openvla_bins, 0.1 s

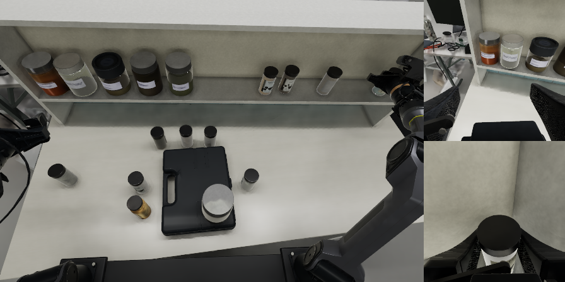R 599 -214 710, 37 -56 74, 91 37 -18, 43. L -422 -36 455, -28 -54 80, 96 -24 17, 97. Camera 694, 3 -51 -86

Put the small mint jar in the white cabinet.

128 128 129 129 128 128 153 128 128 128 128 128 128 247
